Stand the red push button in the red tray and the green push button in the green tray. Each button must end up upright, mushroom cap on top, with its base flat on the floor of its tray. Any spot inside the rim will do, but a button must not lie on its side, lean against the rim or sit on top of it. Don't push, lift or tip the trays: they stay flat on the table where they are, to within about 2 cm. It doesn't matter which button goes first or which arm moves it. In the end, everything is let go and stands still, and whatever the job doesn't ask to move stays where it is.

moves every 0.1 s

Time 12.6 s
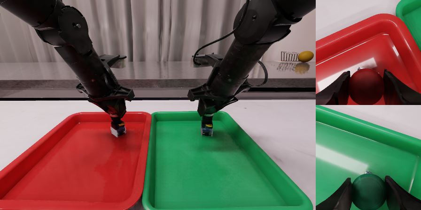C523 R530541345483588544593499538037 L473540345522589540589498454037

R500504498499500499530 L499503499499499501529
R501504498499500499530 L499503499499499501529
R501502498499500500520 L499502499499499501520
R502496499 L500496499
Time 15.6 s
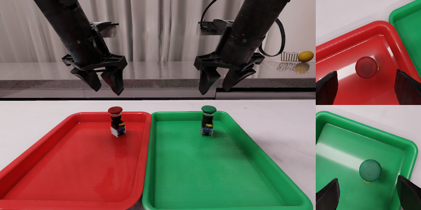C523 R531525340483589543592499539065 L471523341521590539590499455065

hold
hold
hold
hold
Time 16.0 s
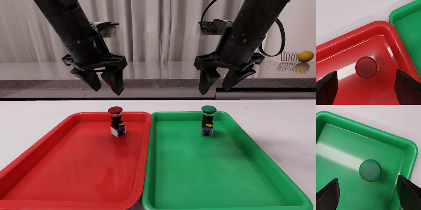C523 R531525340483589543592499539065 L471523341521590539590499455065

done
